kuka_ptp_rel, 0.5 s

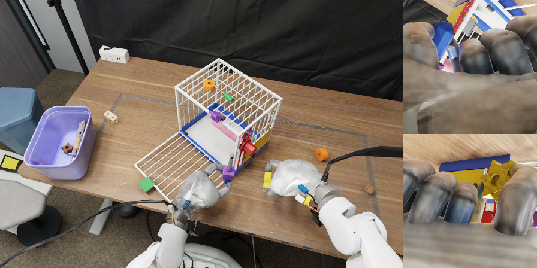R joints -84 -52 6 -136 -34 -8 29, 432 -161 149, 4 37 -93, -100 5 -2, 35, tips -48 -148 219, -52 -205 221, -19 -163 137, 1 -168 131, 22 -172 125. L joints 83 12 33 -118 37 15 22, 426 -39 132, 46 -78 -42, 86 51 -1, 21, tips -40 146 213, -42 191 217, -11 152 137, 10 155 132, 31 158 127. Camera 35 -43 880, 58 12 -80, 21 -98 0

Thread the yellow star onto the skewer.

R: PTP_REL {A1 7.33, A2 -13.15, A3 1.43, A4 0.73, A5 -11.48, A6 21.78, A7 -11.50}
R: GRIP(13.0)
L: GRIP(2.7)
